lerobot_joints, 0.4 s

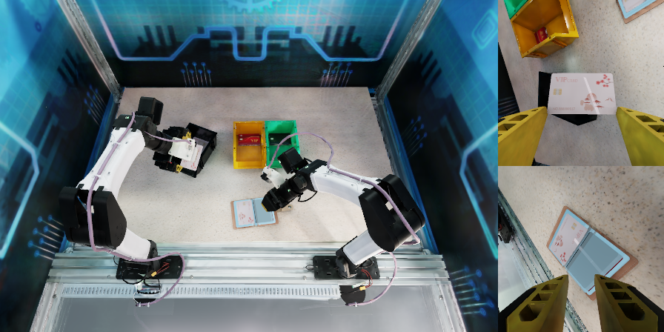R joints 34 89 46 -32 -32 -2, 194 -67 56, -11 57 -82, 63 -60 -50, 30. L joints -6 86 74 -59 21 99, 321 210 172, 25 -38 -89, -90 25 -36, 84. Camera -172 2 942, 50 0 -87, 0 -100 1
{"right_j1.pos": 34.3, "right_j2.pos": 88.6, "right_j3.pos": 46.4, "right_j4.pos": -32.2, "right_j5.pos": -31.9, "right_j6.pos": -2.0, "right_grip.pos": 33, "left_j1.pos": -6.3, "left_j2.pos": 86.4, "left_j3.pos": 74.1, "left_j4.pos": -59.3, "left_j5.pos": 21.1, "left_j6.pos": 98.7, "left_grip.pos": 90}

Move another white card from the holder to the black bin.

{"right_j1.pos": 37.4, "right_j2.pos": 88.2, "right_j3.pos": 47.7, "right_j4.pos": -31.4, "right_j5.pos": -30.3, "right_j6.pos": -15.9, "right_grip.pos": 49, "left_j1.pos": -2.9, "left_j2.pos": 100.5, "left_j3.pos": 88.9, "left_j4.pos": -64.0, "left_j5.pos": 17.1, "left_j6.pos": 110.6, "left_grip.pos": 85}
